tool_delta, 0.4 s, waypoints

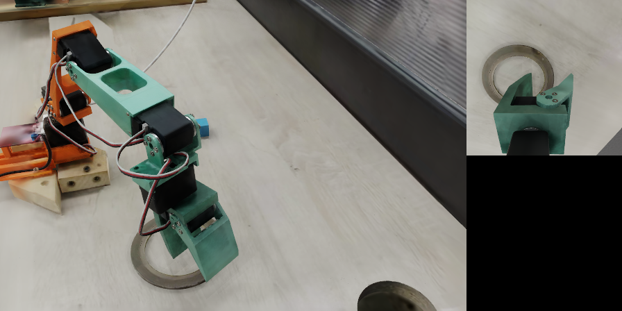R -34 337 265, 6 100 -7, 71 -10 -70, 43. Camera 367, 0 63 77, 100 0 0

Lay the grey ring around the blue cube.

R502497521498500500499
